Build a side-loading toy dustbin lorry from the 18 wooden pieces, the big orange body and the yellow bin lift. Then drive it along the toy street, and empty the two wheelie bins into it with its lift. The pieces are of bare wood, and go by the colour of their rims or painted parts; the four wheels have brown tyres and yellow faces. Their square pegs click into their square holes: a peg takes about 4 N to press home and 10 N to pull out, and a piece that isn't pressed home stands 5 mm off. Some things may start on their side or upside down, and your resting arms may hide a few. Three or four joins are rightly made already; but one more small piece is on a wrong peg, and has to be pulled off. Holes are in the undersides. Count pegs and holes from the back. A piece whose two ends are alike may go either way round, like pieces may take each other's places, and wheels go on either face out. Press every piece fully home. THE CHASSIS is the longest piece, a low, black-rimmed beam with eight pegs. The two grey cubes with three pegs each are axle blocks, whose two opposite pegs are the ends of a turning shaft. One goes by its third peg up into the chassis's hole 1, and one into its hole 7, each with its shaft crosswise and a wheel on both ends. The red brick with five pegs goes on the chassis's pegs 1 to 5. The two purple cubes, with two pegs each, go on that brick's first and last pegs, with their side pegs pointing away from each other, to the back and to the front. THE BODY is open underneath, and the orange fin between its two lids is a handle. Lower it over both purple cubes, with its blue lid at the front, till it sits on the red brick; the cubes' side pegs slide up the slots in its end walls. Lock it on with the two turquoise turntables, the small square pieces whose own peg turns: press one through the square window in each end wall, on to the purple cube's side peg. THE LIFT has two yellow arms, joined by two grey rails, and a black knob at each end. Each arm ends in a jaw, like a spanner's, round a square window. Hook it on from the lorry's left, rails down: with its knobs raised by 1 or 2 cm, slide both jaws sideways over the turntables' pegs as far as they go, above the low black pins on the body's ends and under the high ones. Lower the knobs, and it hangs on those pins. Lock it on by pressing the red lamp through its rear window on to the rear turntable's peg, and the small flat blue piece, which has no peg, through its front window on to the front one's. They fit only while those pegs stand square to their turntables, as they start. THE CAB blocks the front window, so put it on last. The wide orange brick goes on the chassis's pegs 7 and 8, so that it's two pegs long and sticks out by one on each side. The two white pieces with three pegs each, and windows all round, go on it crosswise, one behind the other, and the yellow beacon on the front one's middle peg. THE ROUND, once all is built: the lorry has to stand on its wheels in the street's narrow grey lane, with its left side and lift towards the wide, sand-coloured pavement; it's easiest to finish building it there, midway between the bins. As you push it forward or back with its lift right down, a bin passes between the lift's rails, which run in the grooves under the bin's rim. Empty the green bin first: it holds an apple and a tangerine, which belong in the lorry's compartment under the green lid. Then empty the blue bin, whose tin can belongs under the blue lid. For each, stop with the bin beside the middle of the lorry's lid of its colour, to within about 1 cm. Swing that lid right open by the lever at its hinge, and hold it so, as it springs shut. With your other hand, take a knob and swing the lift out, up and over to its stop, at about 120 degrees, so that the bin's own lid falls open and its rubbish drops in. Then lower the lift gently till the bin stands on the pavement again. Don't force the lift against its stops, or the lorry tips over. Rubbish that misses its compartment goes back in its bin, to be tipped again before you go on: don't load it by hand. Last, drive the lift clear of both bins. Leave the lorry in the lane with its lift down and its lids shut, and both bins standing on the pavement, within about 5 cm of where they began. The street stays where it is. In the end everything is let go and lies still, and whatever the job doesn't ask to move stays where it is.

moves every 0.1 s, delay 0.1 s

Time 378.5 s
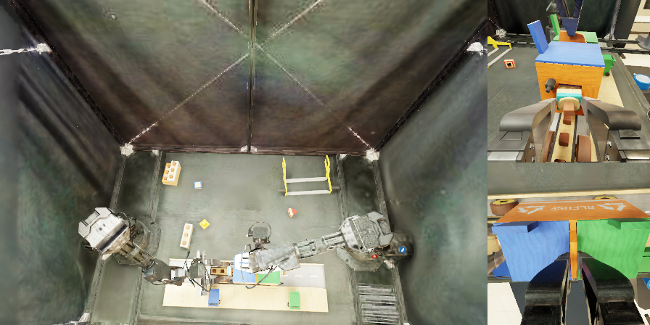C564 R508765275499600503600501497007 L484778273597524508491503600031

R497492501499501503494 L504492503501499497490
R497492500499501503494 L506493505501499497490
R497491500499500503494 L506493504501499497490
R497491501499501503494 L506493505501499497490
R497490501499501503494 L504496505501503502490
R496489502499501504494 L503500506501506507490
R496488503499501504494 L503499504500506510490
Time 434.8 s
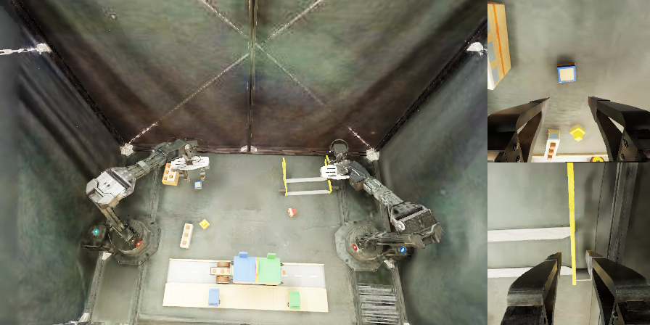C564 R593790373497596529600501506026 L443789368506598479401504490050

R502506501 L500505514497495502500
R501506501 L503507507499497501500
R501506501 L505507504
R502505501 L505507502
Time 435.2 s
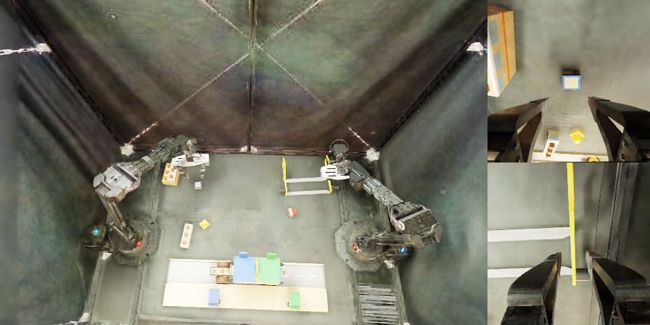C564 R593790373497596529600501506026 L442791370503597475401500486050

R502506501 L505508502
R501506501 L505509499500499500500
R501505501 L504509498
R502506501 L504506498
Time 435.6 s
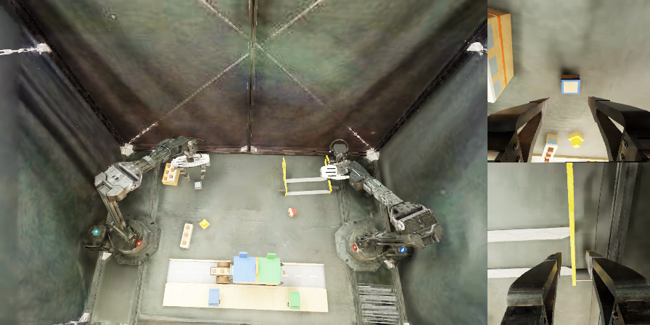C564 R593790373497596529600501506026 L442793371504597476401500486050

R501506500 L505503499
R500505501 L505502500
R501506501 L505502499
R501505501 L505501500
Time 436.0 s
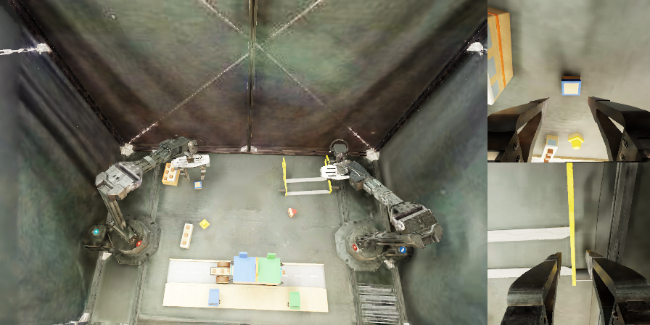C564 R593790373497596529600501506026 L442794371504597475401500485050

R501505501 L504501500
R500505501 L504500500
R500505501 L504501499
R501505501 L504500499
R502506501 L504501499
R501505501 L505500500
R501506501 L504500500
R501506500 L503500500
R501505501 L503500499
R501505501 L503500499
R501505501 L504500501
R501506501 L503499500
R502505501 L503500500
R500504500 L503499501
R501504501 L503500500
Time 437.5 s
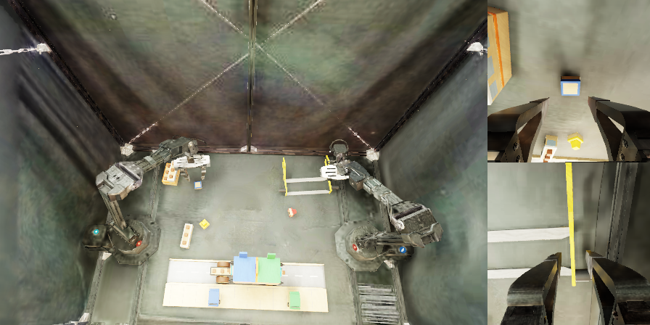C564 R593791373498596529600501505026 L442794370504597475401500485050

R501504501 L503500500
R501504501
R500504501 L503500500
R500504500 L503500500
R500503501 L503500500
R499511502 L504505499499500500500
R498519503500500500500 L505512497
R497522504 L505515496
R498522503500499499500 L505514495499500499500
R498516503 L504510496
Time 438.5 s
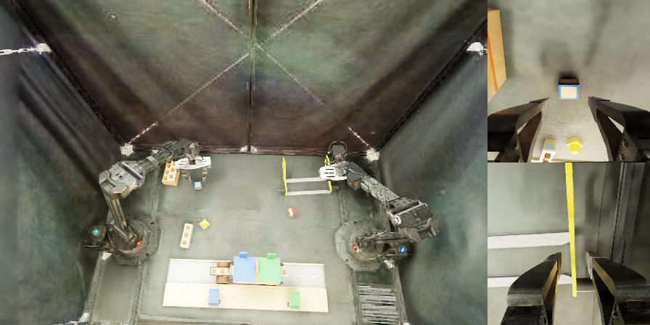C564 R593796375498596530600501505026 L443798370504597474401500485050

R499514503 L504506498
R499512502 L503502498
R500512501499501500500 L502501499
R501512501 L502500499
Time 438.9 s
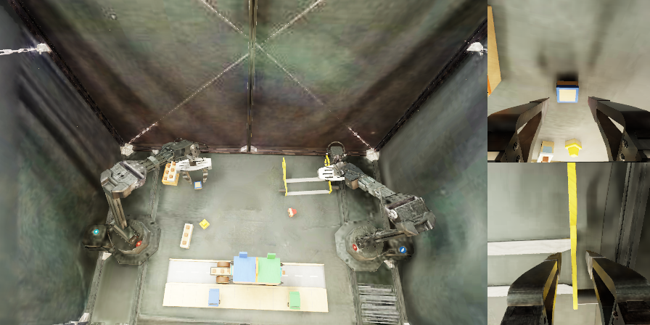C564 R593800376498595530600500506026 L444800369504596474401500484050

R500512502 L502501499
R500513501 L502501499
R499509501 L502500499
R500506501 L502501499
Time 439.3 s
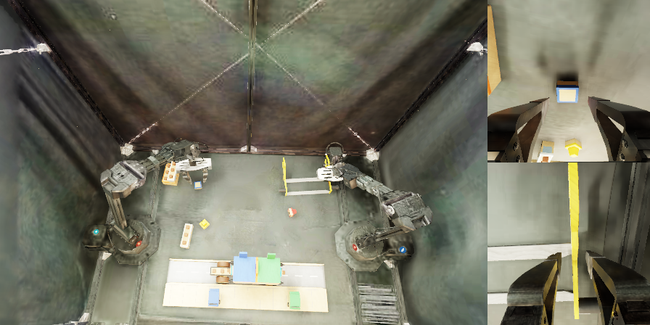C564 R593802377498595530600500506026 L444800369504596474401500484050

R500504500 L502501498
R500503500500500500474 L502501498
R501503500500500500474 L502500499
R501504498499501500488 L502501498
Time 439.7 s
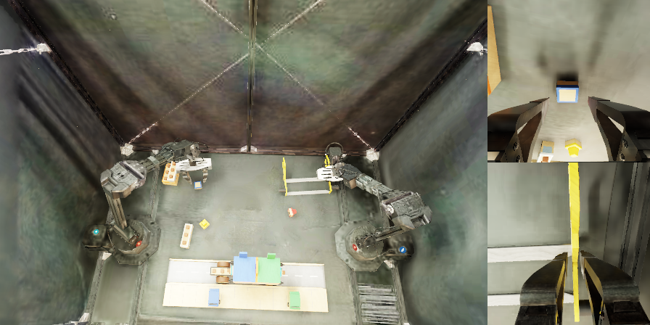C564 R593803377498595530600500506004 L444800369504596474401500484050

R501503499 L502500499
R500503499 L502501499
R500503499 L502500499
R501503499
R500503499 L502500499
R500504498 L502500499
R500504499
R500503499 L501501499
R500503499 L503500499
R500504499 L502500500
R500503499 L502501499
R500504499 L502500500
R501503499 L502500499
R500503499 L502500499
R500504499 L502500499
R501504499
R500504498 L502500499
R500503499
R501503500
R500503500
R501503499
R499503500
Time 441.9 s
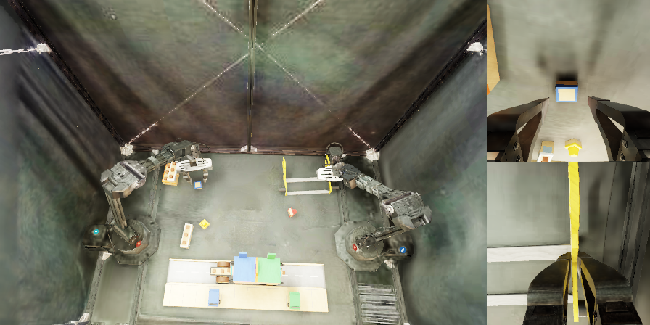C564 R593803377498595530600500505005 L444800369504596474401500485050

R500503500
R500503500
R500503499
R500504498
R500503499
R500503500
R500503500
R500503499
R500503499
R501503499
R500503499
R500503500
R499489501500500500496 L500505499
R498475503501500501496 L499509498
R497462505 L499511497
R497455507503500501496 L498513494499500501500
R498469505 L497509496
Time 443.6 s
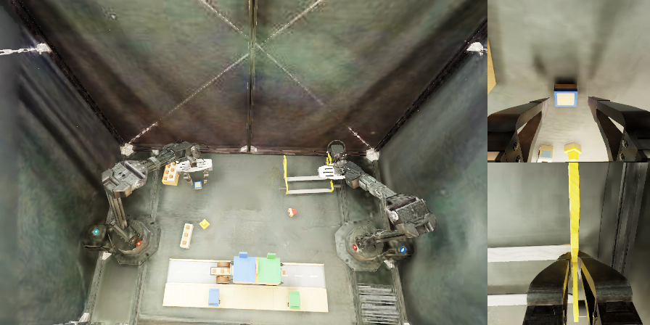C564 R593793376499596529600500505005 L444803369504597474401500484050

R497468506 L498505497
R498464504 L499503497
R497456505 L498502497
R497454505 L499501497499500501460
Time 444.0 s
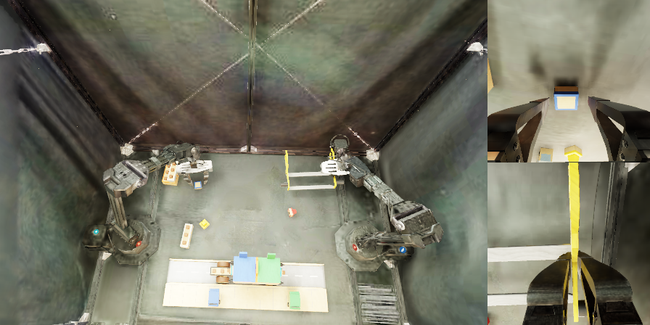C564 R593782376499595530600499504005 L444804369504597474401500484050

R497454505 L498501497499500501460
R498454504 L499501498499500501463
R499465504 L499501498499500501470
R493465503501499502496 L499501498499500501470
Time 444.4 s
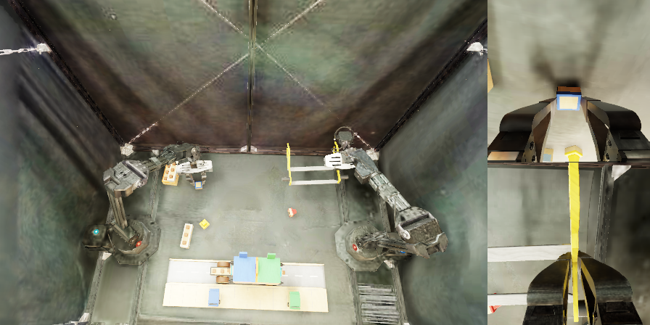C564 R593768376499595530600499504005 L444804368504597474401500485031

R488463501 L499501497499500501470
R484457500500499502496 L499501498
R485467500 L499501498
R476479497499500502496 L499501499
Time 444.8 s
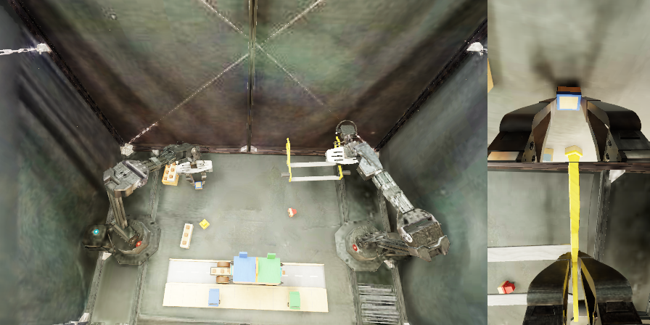C564 R590756375499596529600500505005 L444804368504597474401500485031

R467484495499501502496 L499501498
R458486492498500502496 L499501498
R468491495 L499502498
R469494494498499502496 L499501498
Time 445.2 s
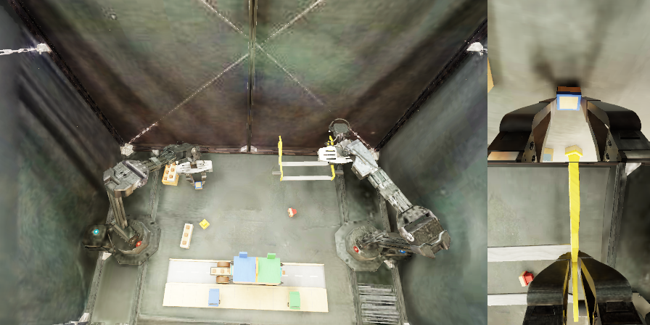C564 R579752372497597526600502504005 L444804368504596474401500485031

R466494493498501502496 L499501499
R458495490497500502496 L498502499
R465495492498499502496 L499501498
R467496490 L500493499500500500490
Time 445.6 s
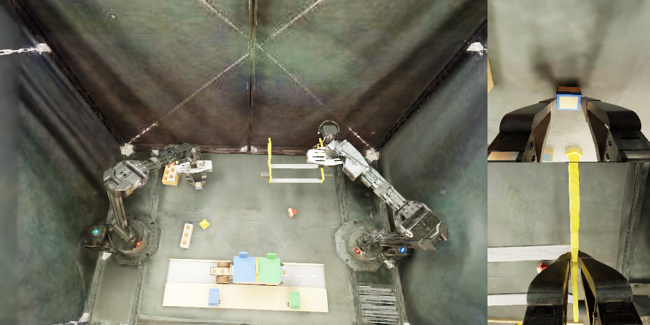C564 R568751368496597523600504503005 L444804368504596474401500485031

R465496486498501502496 L501484500
R460496482498500502496 L502478500502500499490
R469496486 L503477504503500498490
R471496484499499501496 L503482497504502497490
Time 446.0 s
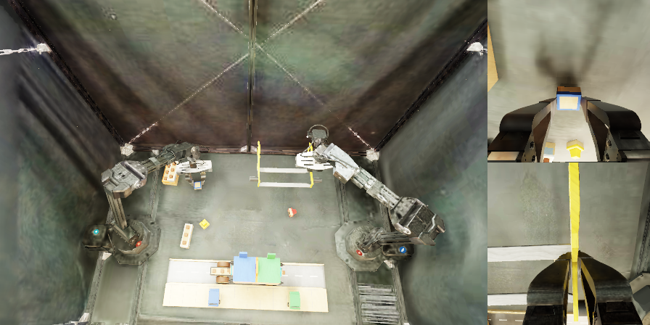C564 R557751362495598520600505501005 L444800368503596473401499485031

R469496481498500501496 L502485490506504495490
R464496477 L502487483507506494490
R470496481499499501496 L501490486505505495490
R472497481499500501496 L501493484505505495490
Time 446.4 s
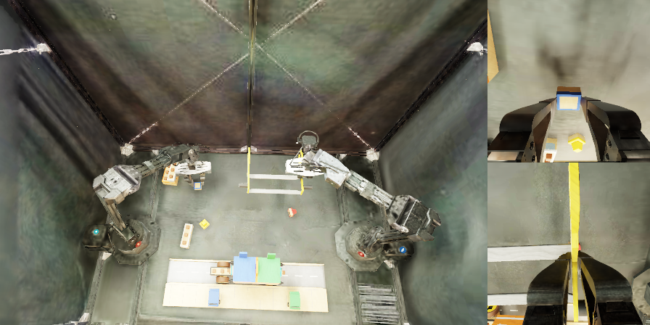C564 R548750354494598518600506500005 L445796364507598479401506491031

R471496479499501501496 L501494482506506494490
R466495473498500501496 L503494479508508493490
R473497479 L502495484506506495490
R476497477 L501496484506505494490
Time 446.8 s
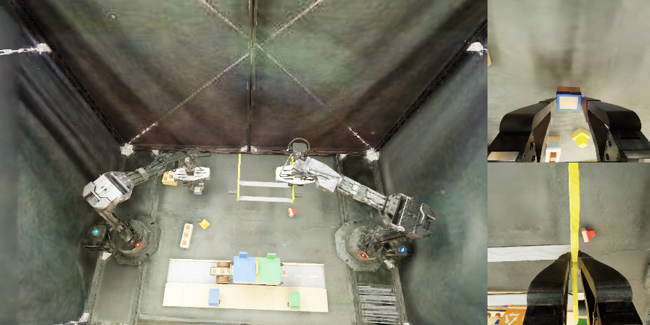C564 R539750346495599515600506499005 L446795358512598486401513500031

R476498473499501500496 L500497481506507494490
R473497467 L502495480508508493490
R478497474 L502497484506506495490
R480498474499500500496 L501498485505505494490
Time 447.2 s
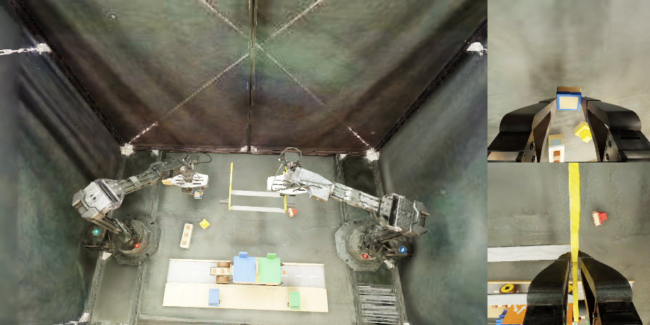C564 R532750335495599514600505498005 L446793352519598493402519510031

R480497471 L501498482506506494490
R477498465499501500496 L502496480508508493490
R481497472 L502497484506506495490
R483498471 L501498483506506495490
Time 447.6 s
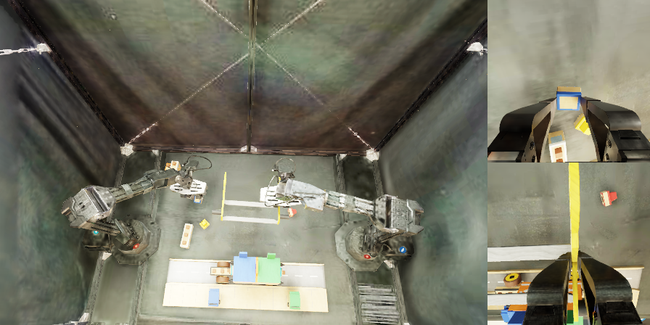C564 R526750325497599513600504496005 L447792346526597498405525519031

R483497469500500500496 L501498482506507494490
R482497462 L502498479507508493490
R485498469500499500496 L502498485506506495490
R487498470 L500499485506506495490
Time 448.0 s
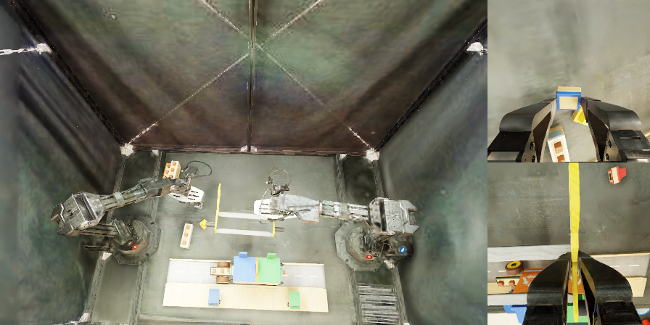C564 R522750313498599512600503495005 L448791340533594503409530529031

R489498467500501500496 L501499483506507495490
R489498460 L501498480507508494490
R492498467500500500496 L500500484505506496490
R493498469 L501499485506506495490
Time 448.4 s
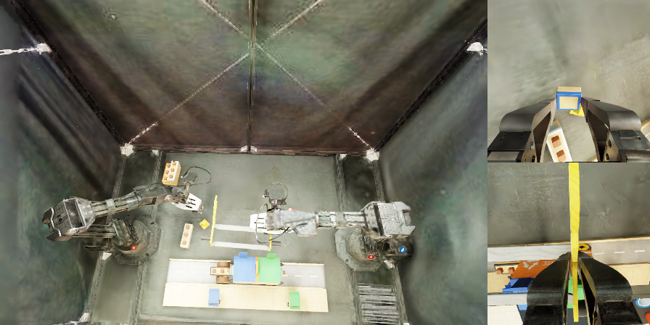C564 R519750302499599512600502494005 L449789334540591507414534539031

R493498466501501500496 L501499483507506494490
R493499460 L502499480507507494490
R494498466 L501500484505506496490
R496498467500500501496 L500501485506506496490
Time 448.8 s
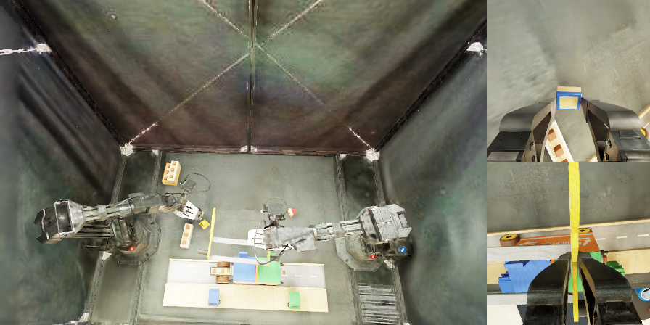C564 R518750289500599513600501493005 L450788328547588511420536548031

R496498466 L501500484507507495490
R498499460501501500496 L502499480508509494490
R499498467 L502499485506506495490
R501498467 L501500485506507496490
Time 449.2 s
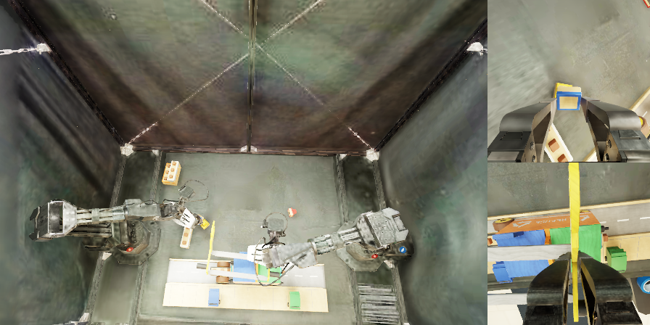C564 R518751277501599513600500491005 L451787322554583514427538557031

R504498465501501501496 L500500483507508495490
R506499460 L501500480508509495490
R505498467 L501500484507508496490
R506499468501500500496 L501501485508508496490
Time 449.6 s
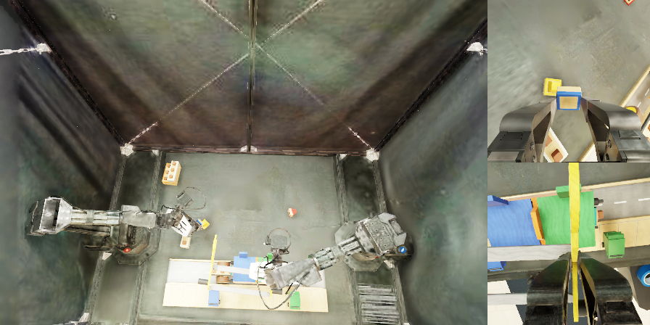C564 R520751265501599514599500490005 L451785316561578516434539565030

R508499466 L501501484508508496490
R510500460502501500496 L502499480510511495490
R509498467 L500501485509509497490
R509500468 L500502486509509497490
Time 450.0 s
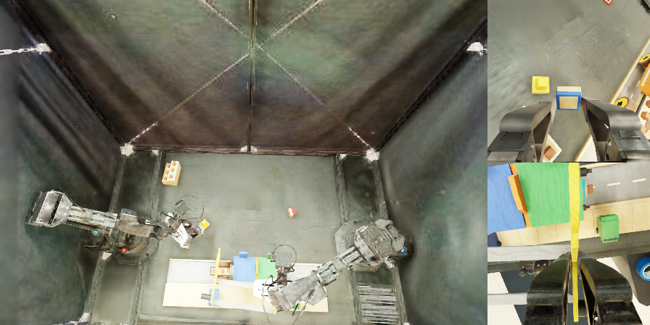C564 R524752254503599516599499488005 L452784310568571516443538573030

R508502467501501501496 L499503485510508497490
R511503461 L500502482511510496490
R510502468 L500503486509508497490
R506514478 L500502487509507497490
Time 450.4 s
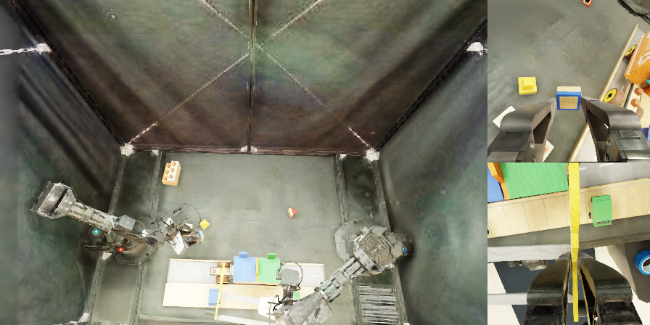C564 R528754243503598517599499487005 L453782304575565516452535581030

R503526484501500501496 L501501486510507496490
R504537487 L501501482511509495490
R505529488 L500503488509507497490
R503529493 L501501486510508495490
